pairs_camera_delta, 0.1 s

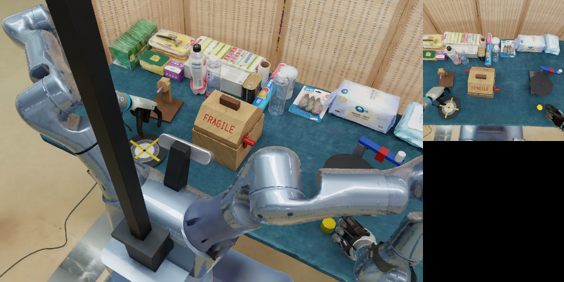R 343 185 966, -18 -83 53, 55 36 75, 28, tips -18 96 116, -36 119 140, -40 79 99, -55 78 85, -68 79 71. L -208 -37 1236, 26 89 38, 52 -46 72, 77, tips -3 82 136, 12 143 149, 17 79 86, 33 80 75, 51 81 70. Camera 963, 0 -65 -76

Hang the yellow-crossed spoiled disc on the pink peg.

R: position x=-2 y=+7 z=-3 rotation rx=+1.0 ry=+1.1 rz=-14.1 grip=+11 thumb thumb_x=+0 thumb_y=-1 thumb_z=+1 index index_x=+0 index_y=+1 index_z=+0 middle middle_x=+0 middle_y=+0 middle_z=+0 | L: position x=+0 y=+0 z=+0 grip=+7 thumb thumb_x=+0 thumb_y=+0 thumb_z=+0 index index_x=+0 index_y=+0 index_z=+0
